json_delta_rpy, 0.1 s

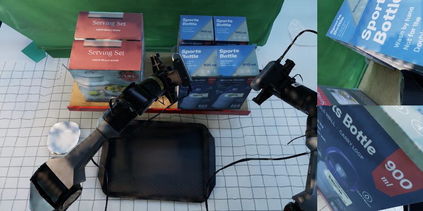R 417 -278 333, 77 38 -51, 63 -60 50, 0. L 421 -36 327, 71 -43 -55, -70 -42 -58, 0. Camera -2 6 964, 44 1 -90, 1 -100 0

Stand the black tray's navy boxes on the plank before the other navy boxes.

{"right": {"position": {"x": 7.1, "y": 0.1, "z": -2.5}, "rotation": {"roll": -0.2, "pitch": 0.0, "yaw": 0.1}}, "left": {"position": {"x": 7.6, "y": -0.3, "z": -2.2}, "rotation": {"roll": 0.3, "pitch": 0.0, "yaw": -0.1}}}
